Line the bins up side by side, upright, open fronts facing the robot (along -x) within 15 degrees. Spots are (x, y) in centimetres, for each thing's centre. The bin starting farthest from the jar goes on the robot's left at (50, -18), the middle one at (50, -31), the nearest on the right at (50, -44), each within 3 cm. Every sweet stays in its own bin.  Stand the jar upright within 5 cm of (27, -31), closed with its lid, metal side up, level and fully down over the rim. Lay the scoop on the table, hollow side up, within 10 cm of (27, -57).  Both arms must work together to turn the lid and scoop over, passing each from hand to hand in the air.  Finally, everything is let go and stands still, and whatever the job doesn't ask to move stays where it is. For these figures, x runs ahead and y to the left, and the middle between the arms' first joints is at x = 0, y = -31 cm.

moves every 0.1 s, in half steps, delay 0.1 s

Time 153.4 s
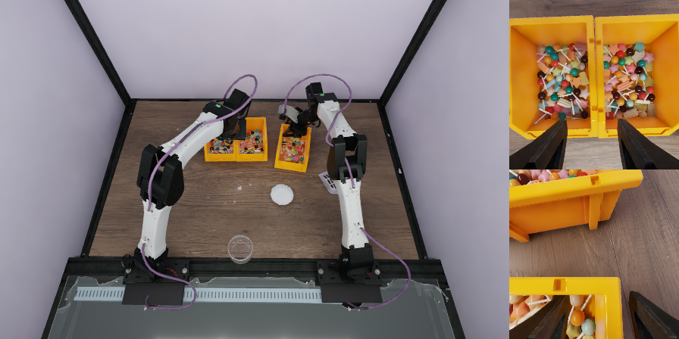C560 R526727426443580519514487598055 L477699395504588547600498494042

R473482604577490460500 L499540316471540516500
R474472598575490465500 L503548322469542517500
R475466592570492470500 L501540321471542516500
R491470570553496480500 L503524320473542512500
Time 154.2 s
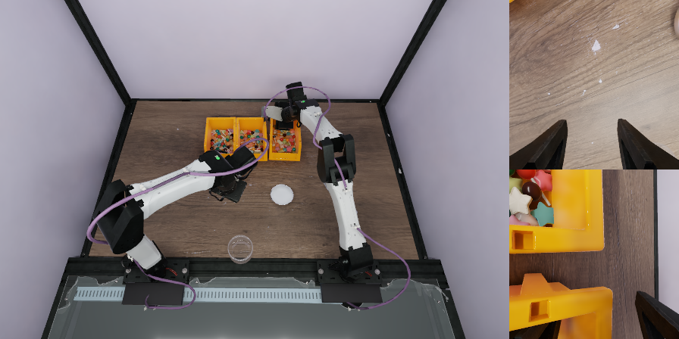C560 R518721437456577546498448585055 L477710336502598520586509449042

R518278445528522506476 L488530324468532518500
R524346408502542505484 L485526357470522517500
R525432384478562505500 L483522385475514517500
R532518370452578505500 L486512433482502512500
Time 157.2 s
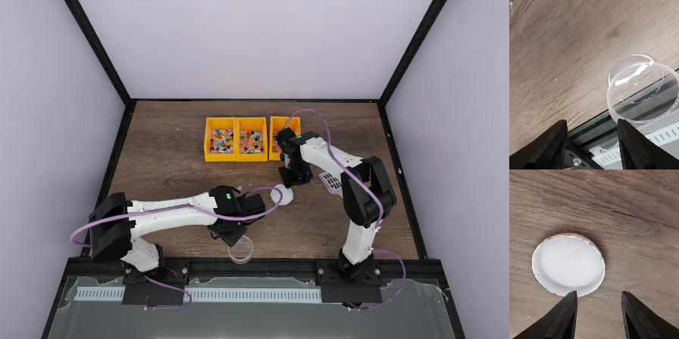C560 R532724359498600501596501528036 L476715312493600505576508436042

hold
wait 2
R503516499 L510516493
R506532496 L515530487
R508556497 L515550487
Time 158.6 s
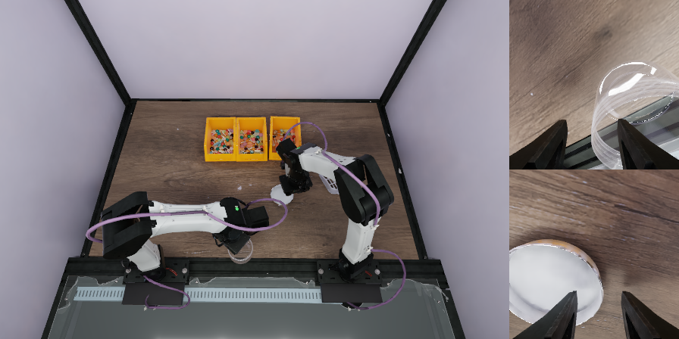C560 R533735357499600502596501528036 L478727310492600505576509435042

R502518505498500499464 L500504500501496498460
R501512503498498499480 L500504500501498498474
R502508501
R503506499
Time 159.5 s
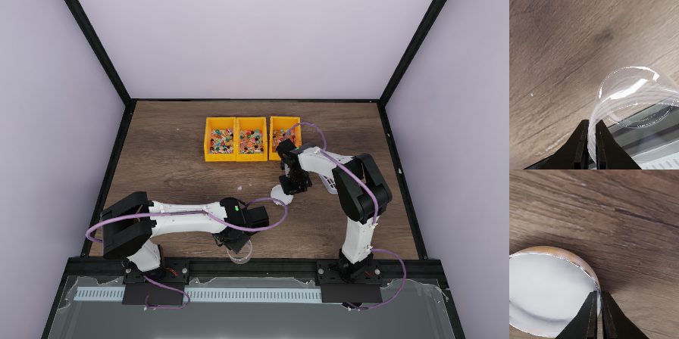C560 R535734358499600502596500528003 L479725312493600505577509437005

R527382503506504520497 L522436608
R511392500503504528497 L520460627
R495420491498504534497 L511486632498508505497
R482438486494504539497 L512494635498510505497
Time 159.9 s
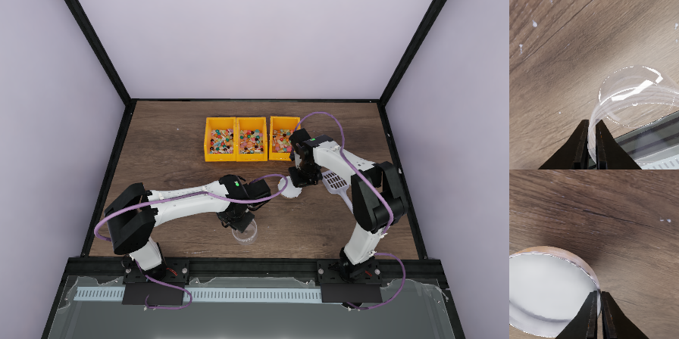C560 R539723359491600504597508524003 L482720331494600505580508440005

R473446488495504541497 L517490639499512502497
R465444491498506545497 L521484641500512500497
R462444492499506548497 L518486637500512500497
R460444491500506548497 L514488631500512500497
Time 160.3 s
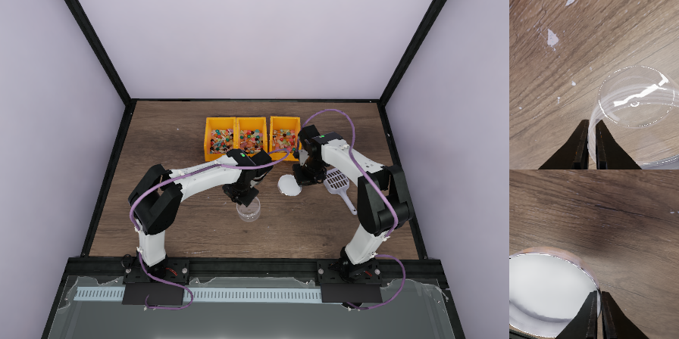C560 R537719358475597501595524520003 L486721352494600504579507440005

R460448491500506548497 L506504595499512502497
R461450489500506548497 L500518564499510502497
R460450491501508551497 L495522531499508502497
R459450495503508552497 L498518519502508501497
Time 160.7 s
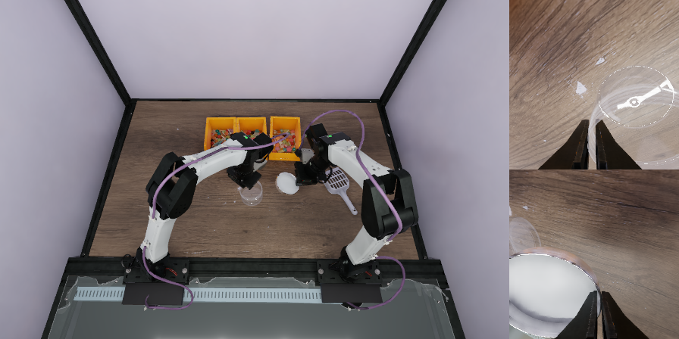C560 R535717357462592500591538516003 L487725360493600502578507438005

R458446497503508552497 L499514517503506499497
R457444498503508552497 L497518516
R457442498503510552497 L494516513
R460442497503510552497 L492512512
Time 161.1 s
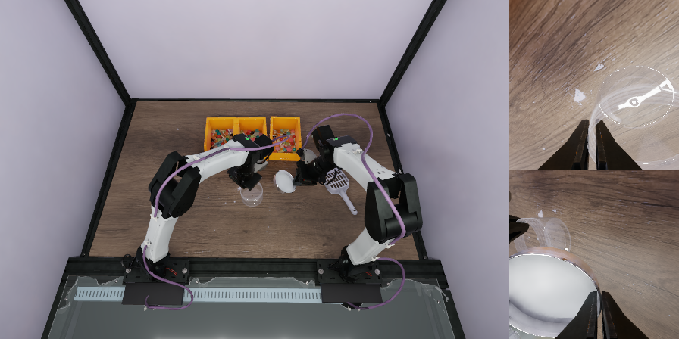C560 R531714356446584501584553512003 L488727361494600503577507437005

R459440499502510554497 L491510511502502501527
R458436501504510554497 L491510511502502501527
R458436501504510554497 L492474512505502498540
R459434499504510554497 L498430514507502494540
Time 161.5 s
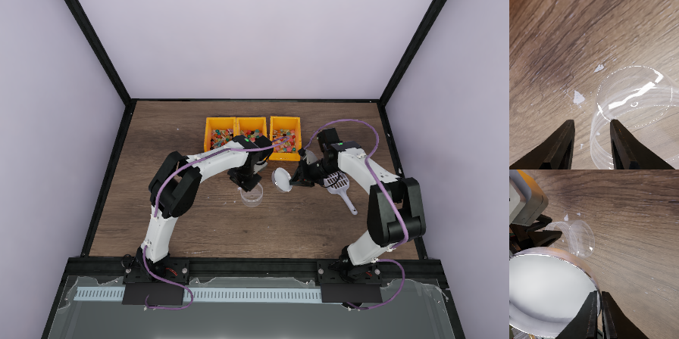C560 R528712355432573504573568507003 L487728361494600503577507436036

R458432501504510554497 L497364512516506483540
R460432502504508554498 L500300509525510467533
R459432504504508554498 L497294501537522446517
R459432504504506554498 L498312495545530428508
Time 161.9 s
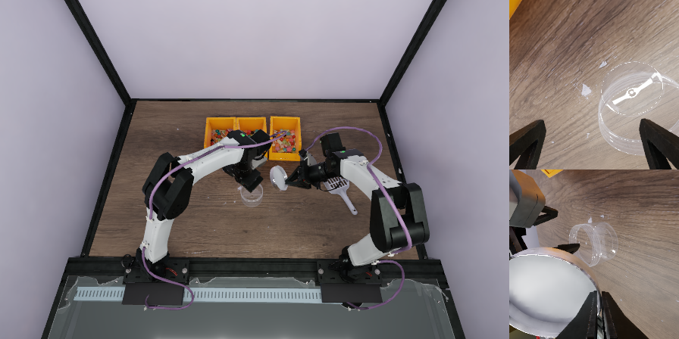C560 R523709354419559508559581501003 L486708362507599514574504433087

R457432503505504553498 L499382487540540424500
R456430505506502551498 L509438489536546424500
R457432503505500548498 L530466502536550424500
R457432503507498544498 L539466506538552420500
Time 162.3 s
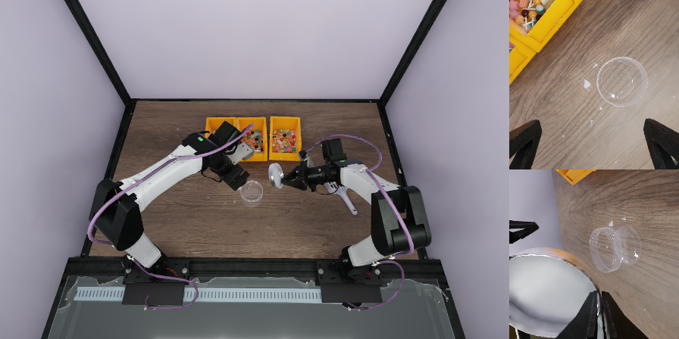C560 R520708355412547512547588496003 L480702357536591522565493424087

R454432499507494544498 L544450509543554414500
R450430495509492543498 L546436510544554410500
R440426493508490547498 L545426507546554407500
R429426493508488552498 L543422502546556407500
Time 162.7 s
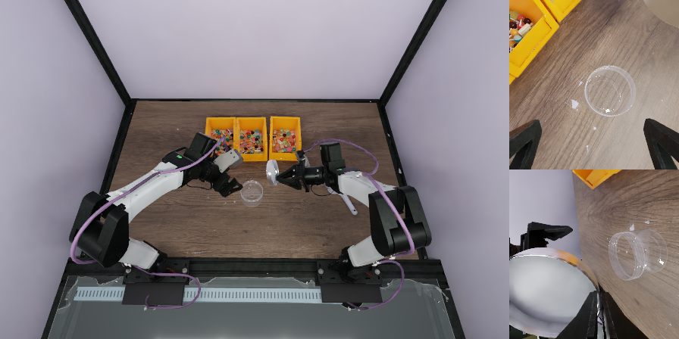C560 R515705356407534514533594495003 L481705357567571521546482413087

R417426494507484553498 L539408496549556404500
R411426493507480553498 L535392491555556402500
R417424494509478548498 L529390489554552408500
R424420493513478545498 L524396485550548417500
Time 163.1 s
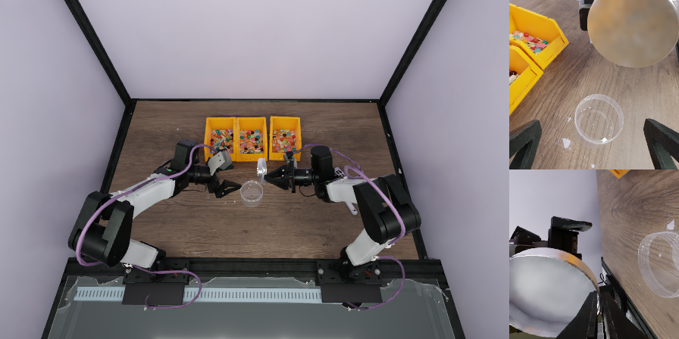C560 R503704356402516509515599492003 L483701357592535516523482404087

R452426490515484535498 L516402483543542432500
R471430491517488525498 L511406481541536442500
R487434494518490519498 L505418483534528458500
R492442494516492514498 L501432483527520473500
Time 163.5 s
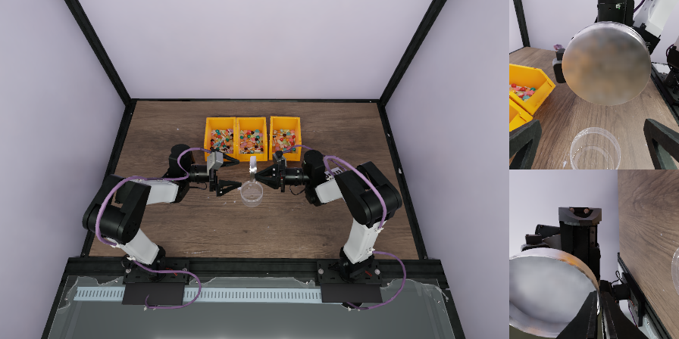C560 R498700356400505506504600493003 L485695357600506505505491401087

R492452494513492510498 L498444484521514483500
R492460492512492508498 L497458488516508489500
R492464492513492506498 L497472492510506493500
R494472493511494505498 L498482495504504495500
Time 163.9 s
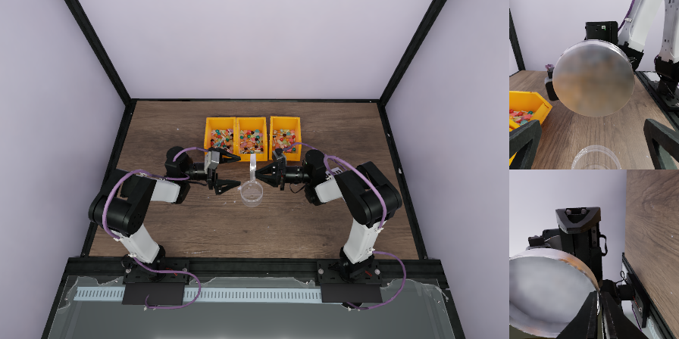C560 R497697355400502504502600496003 L485690355600501501501498400087

R498480495507496503498 L497486497
R499488497 L498492499
hold
hold
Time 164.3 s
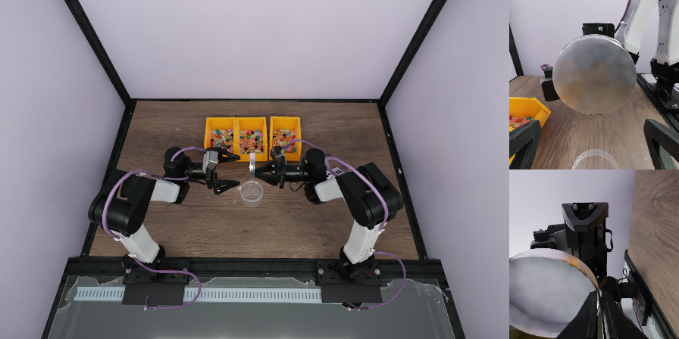C560 R497694355400500502500600499003 L484689355600499500500499400087

hold
hold
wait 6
L513504501
L523506502499500502500
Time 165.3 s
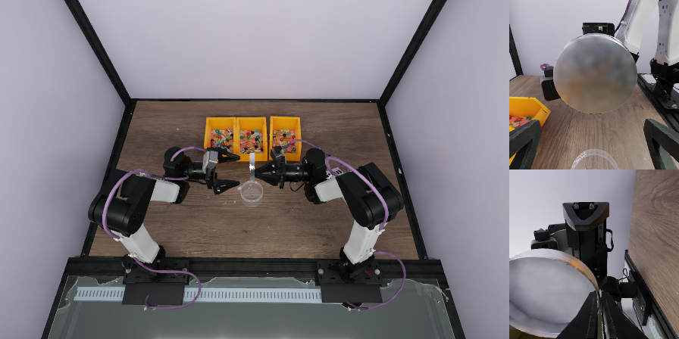C560 R496694355400500502500600499003 L484689355600500500500498400087

L539508500
L554508502
L560496503
L557490505505496498500
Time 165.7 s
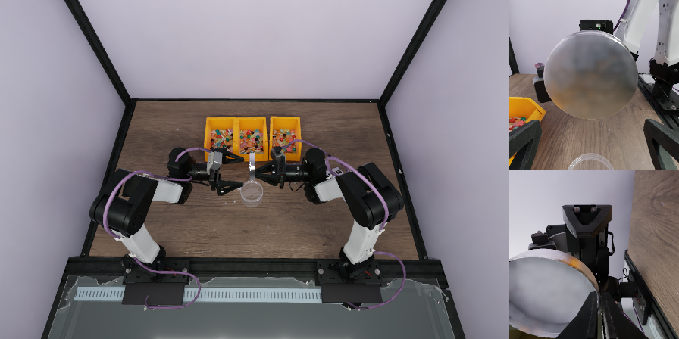C560 R496695355400501502501600498003 L490690354600501498498497400087

L544486509507494499500
L531468509508494497500
L521452507508496497500
L514454508505496498500
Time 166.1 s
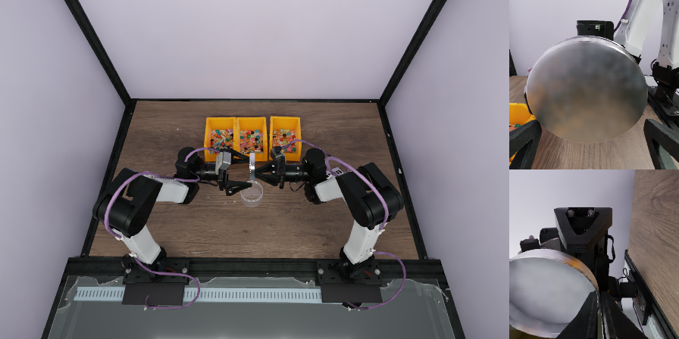C560 R496695355400501502501600498003 L494687354600501499499497400087

L510458507504498500500
L511474505
L512486503
L510488502
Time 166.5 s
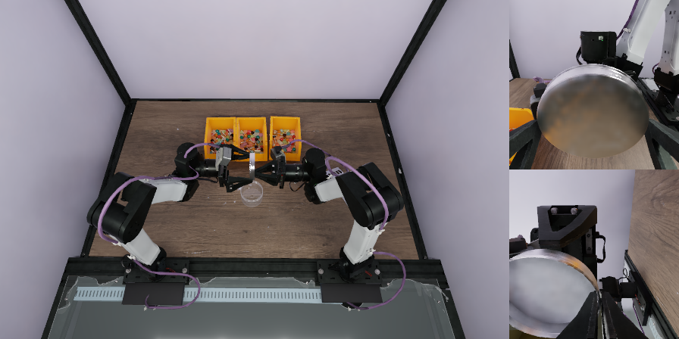C560 R496695355400501502501600498003 L494685355600501500500496400087

L510486502505500498500
L510482502508500497500
L508482501508500497500
L506486501506498496500
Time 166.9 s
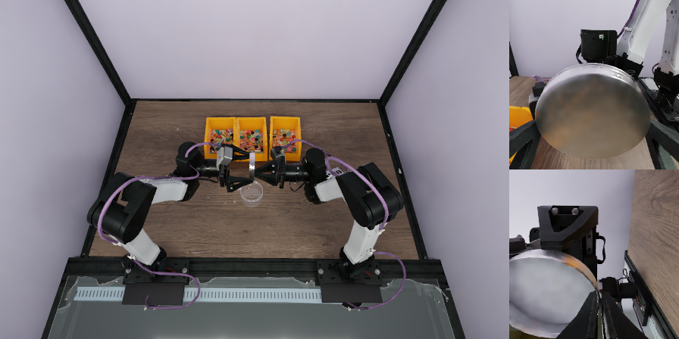C560 R496695355400501503501600498003 L495684355600501499499497400087

L502490501
L500494500
L499494502
L499496502
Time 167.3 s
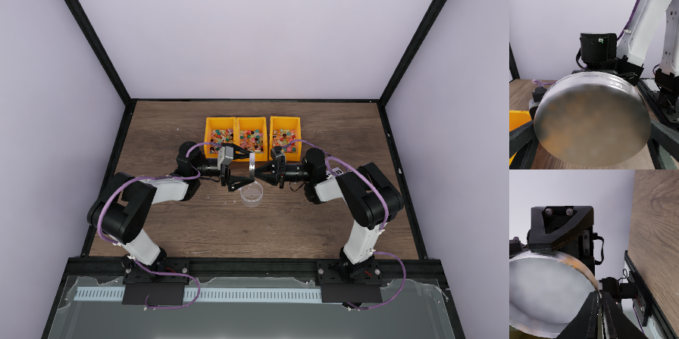C560 R496695355400501503501600498003 L496683355600501500500498400087

hold
hold
hold
hold
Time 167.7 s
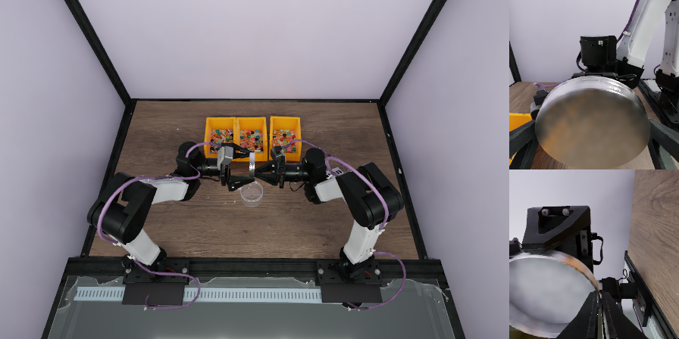C560 R496695355400501503501600498003 L496683355600500500500500400087

hold
hold
L498504499
L498504499
hold
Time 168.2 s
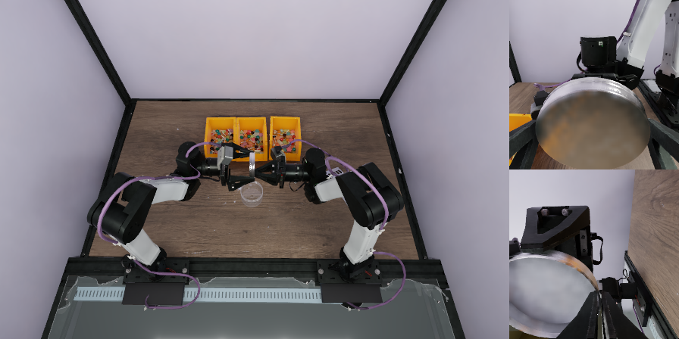C560 R496694355400501503501600499003 L496683355600500500500499400087

hold
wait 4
L500504500499500502487
L500504500499500502487
L500504500499502502489
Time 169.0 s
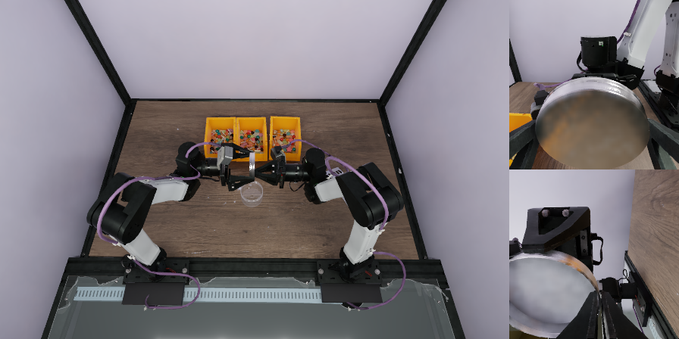C560 R496694355400501503501600499003 L496683355600500500500499400086

L500504500499502502490
L500504500499502502490
hold
L501504498
hold
R500500500500500500524
R502500501500500500524
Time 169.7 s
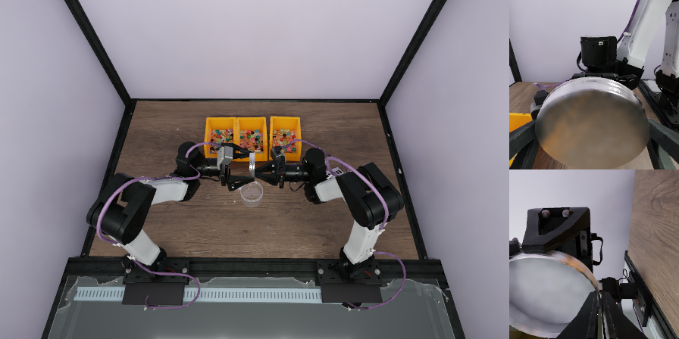C560 R496694355400501503501600499005 L496683355600500500500499400086

R502500501500500500520
hold
L501494498
L503494499
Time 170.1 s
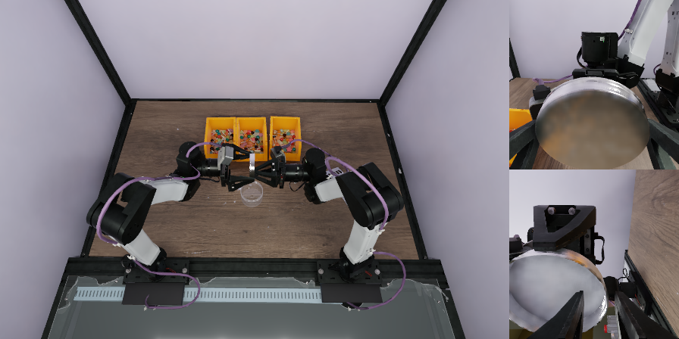C560 R497694355400500502500600500025 L496684355600501500500497400086

R524490500502502501500 L503494499
R547476499505500502500 L502494501
R575476494510500498500 L501494503
R601482494510500493500 L501494503
R591504492504496486518 L493492495506496507490
R573530489494494480518 L487488490508494517490
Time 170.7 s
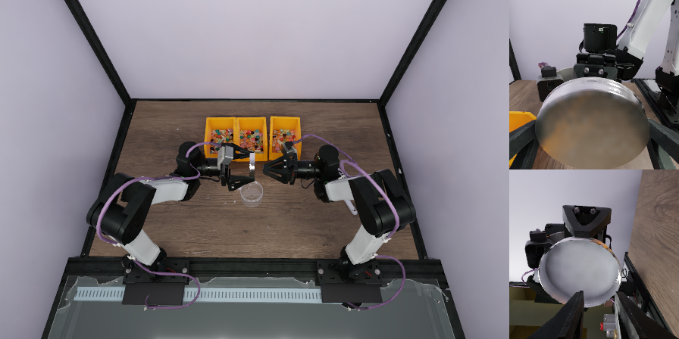C560 R509687356400500505500599510031 L496683355600501500500499400086

R549558489484490477512 L480514491500488535490
R538564493477492477500 L476538494494484548490
R536556492481492478500 L473590501481478568490
R540550485482494477500 L470638500468476582490
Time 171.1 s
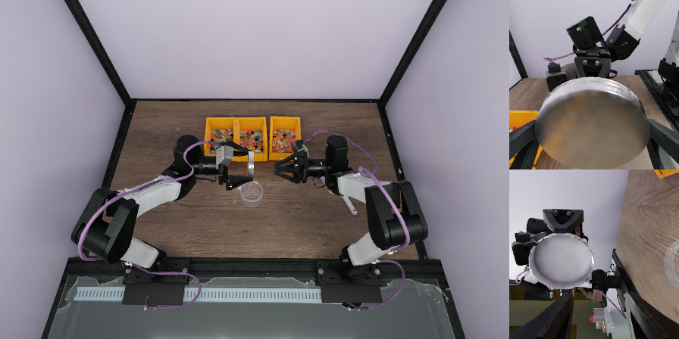C560 R515692357401511502511599509043 L494682355598519508507504400086

R546544481485492474500 L464652493464474591490
R554544478488492468500 L461646480466476592490
R579554476491490452500 L459634475469476594490
R603562471494488434500 L455628478472474593490
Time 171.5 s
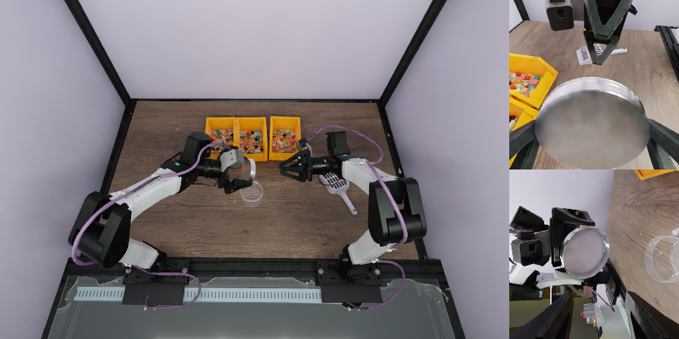C560 R521695359403523501523597512043 L492698355582555513518497402086

R633570467499484414500 L452624479474474593490
R657574458502478398500 L452618479476472592490
R669578450501474389500 L453598482481476581490
R665580440498472387500 L455580484484476571490
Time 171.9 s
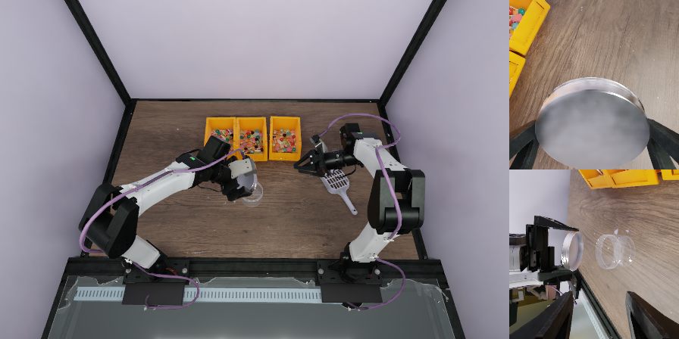C560 R539701362418557504556580522043 L491710353557581513526497404086

R660584444497474389500 L457554488487480549490
R666578456501476389500 L464532493491484531490
R669574470507480391500 L471518491494488519490
R671578475508482394500 L480510491495492511490
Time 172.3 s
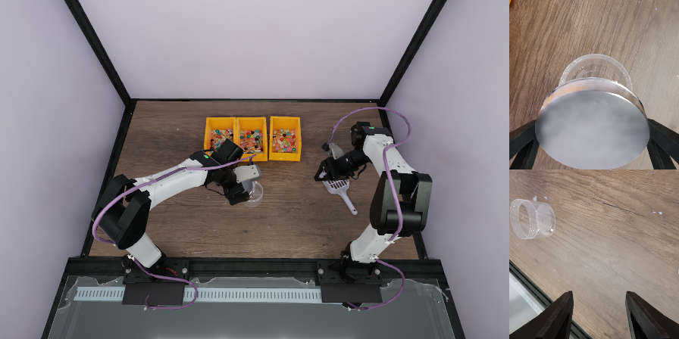C560 R559711358455589501584542534043 L487716353541590514532500405085

R647576475503486409500 L486508492494494508490
R625570479498490425500 L489506491495494507490
R587544486497494448500 L491506491494496504490
R558524488497498468500 L496504494
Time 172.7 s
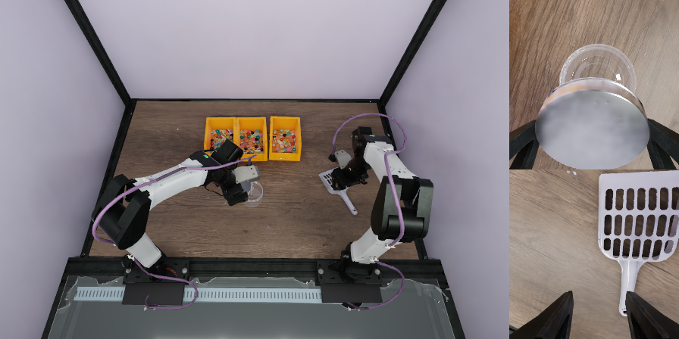C560 R575721357491600504590506542043 L486717352538592513534500406085

R535512485495500482500 L500502496
R524512480491502490500
R518512475490504493500
R516510474489504495500
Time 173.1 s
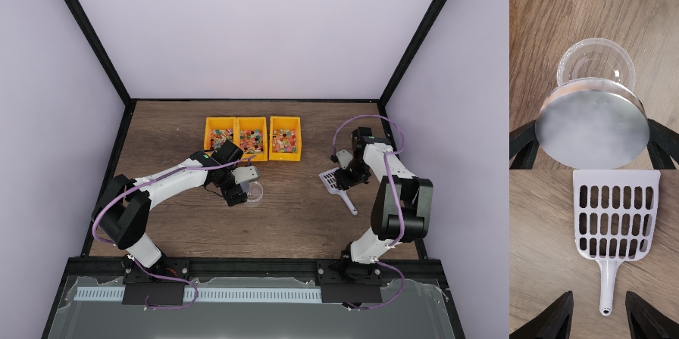C560 R577721358495600505590502543043 L485717352537592513535499406085

R511508476491504496500
R506506481493502497500
R501504483494502499500
R499502488
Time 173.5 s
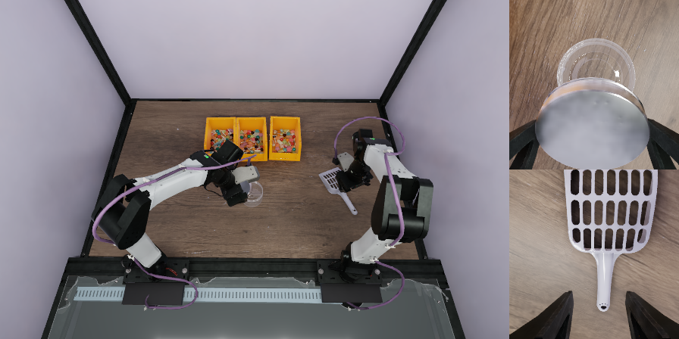C560 R579723356498600502591501542043 L485717352537592513535499406085

R498498495
hold
hold
hold
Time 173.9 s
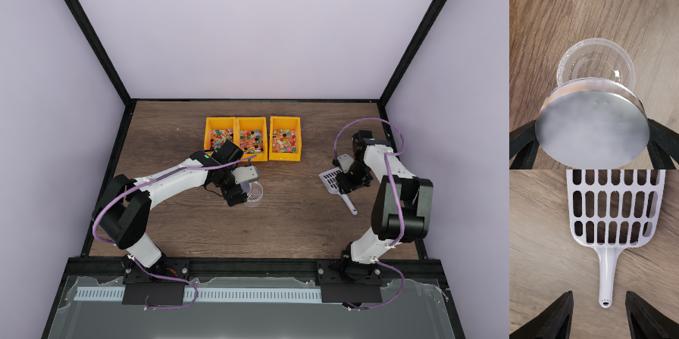C560 R579723355498600501591502542043 L485717352537592513535499406085

hold
R498498504
R500498504
R500498504
hold
hold
R498498504
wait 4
R508520501 L510510502501500503490
R515542500501502498500 L522520505499498506490
R521568498 L534520508500498504490
R520592494 L536516512502496505490
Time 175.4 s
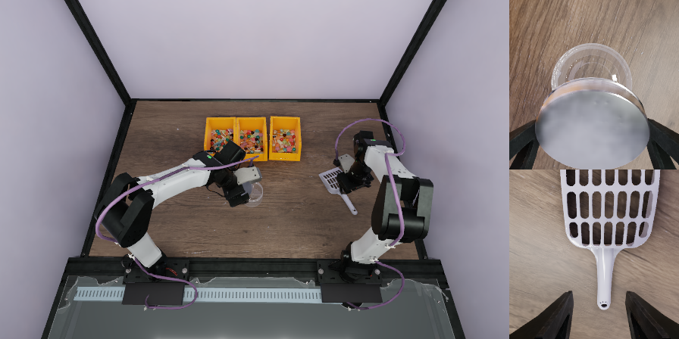C560 R581725355498600502592501540043 L489719351537592510533497405085

R514590498 L529506517505494504490
R508582501 L528500521507492503490
R503552508 L522504521505492502490
R503534508 L516510518505492504490
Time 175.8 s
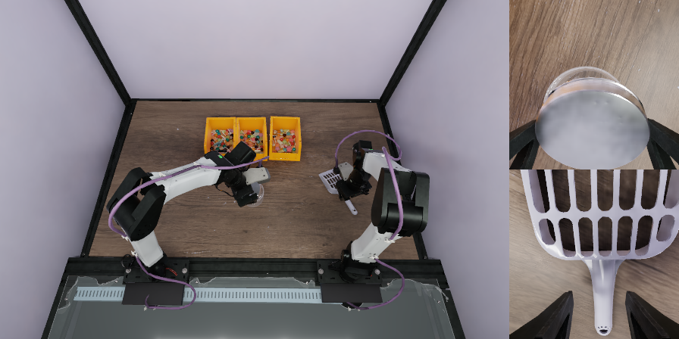C560 R582735354498600501592502538043 L495720353537592511532499405085

R501522503 L505518513499492513490
R502520496 L498522510497494521490
R500520491495496502500 L492522508494494528490
R500520489495496502500 L482524501492494534490
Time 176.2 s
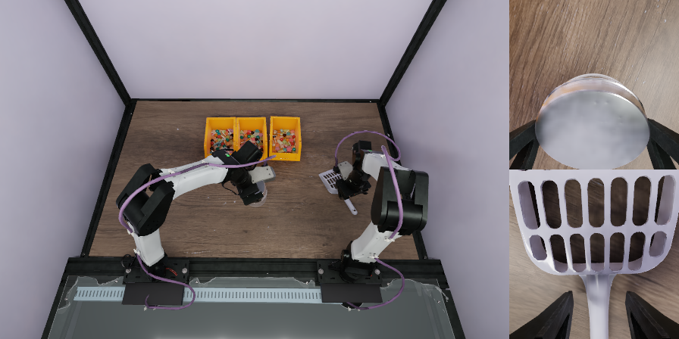C560 R582736355498600504592500539043 L499722355533594511533499406085

R500518489495496502460 L476528496488494536490
R500512491496498500460 L469532491487494538490
R499506497498498499472 L465534489487494538490
R499504497498498499480 L464536486487496540490
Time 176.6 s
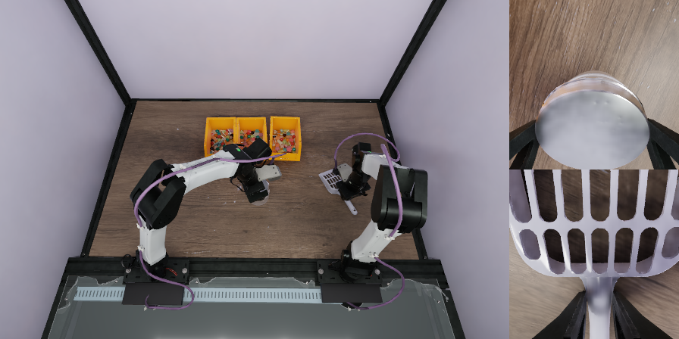C560 R582738354498600502592501540021 L501723356523597508533500406085

R499504497498500499480 L463536486487496540490
R499504497498500499480 L463536486487496540490
R499504497 L461540485487496540490
R499504497 L459542484487496540490
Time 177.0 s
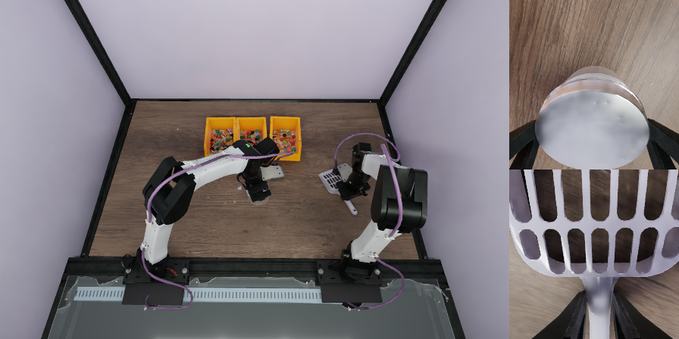C560 R582738354498600502592501540021 L501723356513599504533500406085

R499504497 L461534485488496536490
R499504497 L461526485491496531490
R499504497 L462518487492496527490
R499504497 L462516487494496524490
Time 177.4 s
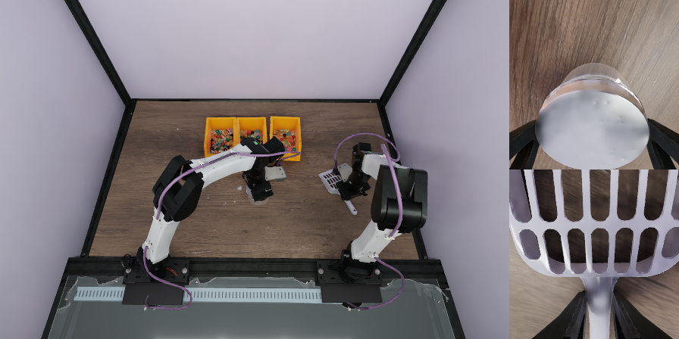C560 R582738354498600502592501540021 L501724356506600502533500405085

R499504497 L464514488495496522490
R499504497 L464514488496496520490
R499504497 L464514488496496520490
R499504497 L465514489496496518490
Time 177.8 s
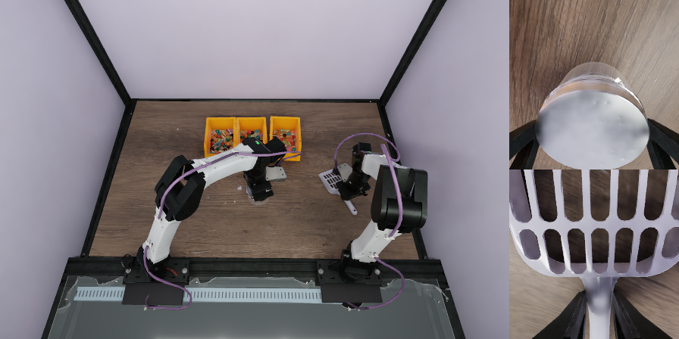C560 R582738354498600502592501540021 L501724356504600502533500406085

R499504497 L466514492496496518490
R499504497 L469512491495496515490
R497504497 L475512493497496512490
R499504497 L482510492496498509490
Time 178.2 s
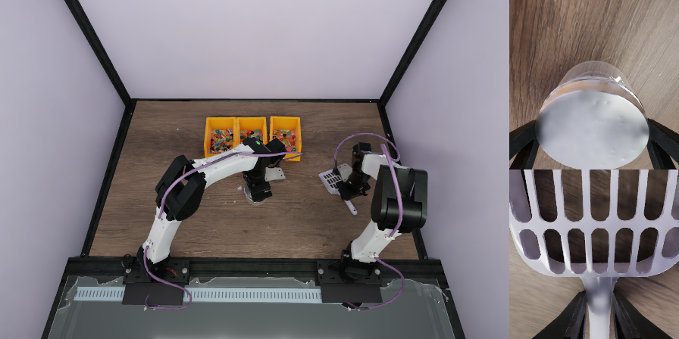C560 R582738354498600502592501540021 L499725356499600502534502406085

R500504496 L487510494496498505490
R500504496 L489510495
R497504497 L491508496
R497504497 L492508494496500505514
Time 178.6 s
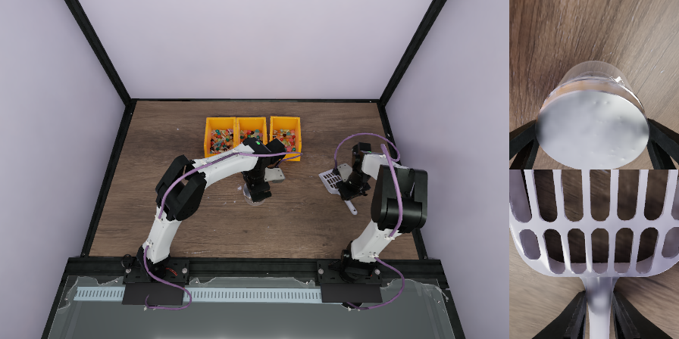C560 R582738354498600502592501540021 L498725356499600502534502406085

R499504497 L492508492
R500504496 L492508492
R500504496 L496506494
R498504495 L505496498
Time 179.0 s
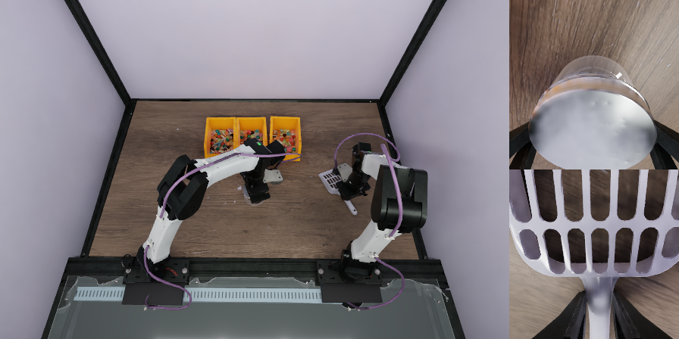C560 R582738354498600502592501540021 L496728354492600498534501406087

R499504497 L513484506504500491500
R501472498503500499490 L507452505508502486500
R505442498507500499490 L495424502512500483500
R503402493505500502490 L485384495513500482500
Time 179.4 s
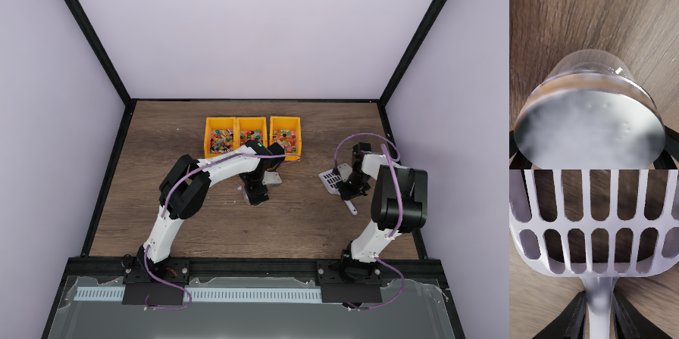C560 R582738354498600502592502540021 L495727353492600498534501406087

R503366488505502504490 L481354494513500480500
R475352498502508521490 L478354495498486464463
R443362496495512537490 L477368497486472448463
R398386494489518559490 L485394504474458431475
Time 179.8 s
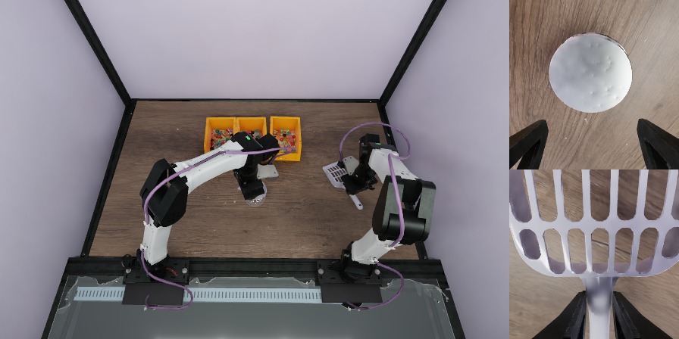C560 R582721356494600505592504540021 L491709351504600499539498408052

R367402494485524572490 L494410504467450422500
R345412499486528581490 L506426496463450416500
R335414508488530587490 L519430496464450409500
R330406514492530588490 L528422501466450404500
